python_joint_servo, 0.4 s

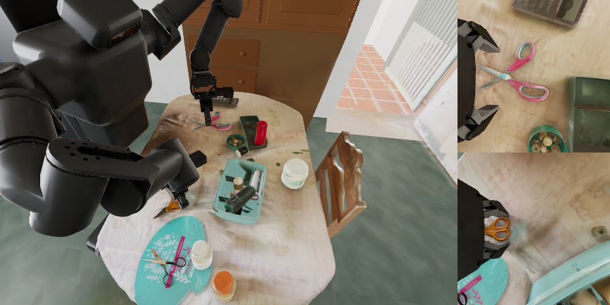R joints 83 -149 -52 -124 -121 44 -43, 228 -106 8, 0 0 -100, 91 -42 0, 58. L joints 39 133 -30 -156 156 -32 21, 132 324 28, 0 0 -100, 55 -84 0, 106. Camera 543 -421 695, -25 64 -73, 93 38 1
right.servo_j([1.455, -2.608, -0.908, -2.172, -2.120, 0.777, -0.752])
right.gripper.move(0.058)
left.servo_j([0.683, 2.321, -0.519, -2.717, 2.721, -0.554, 0.368])
left.gripper.move(0.106)

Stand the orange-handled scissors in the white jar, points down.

right.servo_j([1.314, -2.561, -0.961, -2.267, -2.276, 0.833, -0.786])
right.gripper.move(0.017)
left.gripper.move(0.107)
